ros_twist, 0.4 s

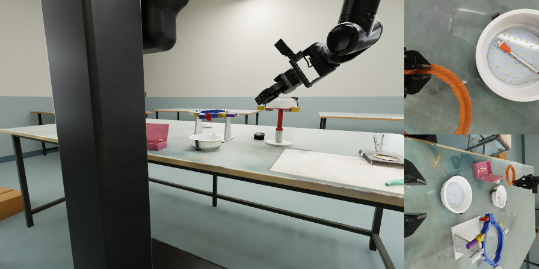R 270 -293 205, 14 81 -57, 99 -17 0, 39. L 275 437 87, -1 1 -100, -94 -35 1, 7. Camera -479 -451 212, 87 47 -18, 47 -88 0

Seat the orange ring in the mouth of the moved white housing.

right_twist: {linear: {x: 0.000, y: 0.000, z: 0.000}, angular: {x: 0.00, y: 0.00, z: 0.00}}
right_gripper: {position: 0.040}
left_twist: {linear: {x: 0.002, y: -0.092, z: 0.130}, angular: {x: 0.01, y: 0.00, z: 0.28}}
left_gripper: {position: 0.000}
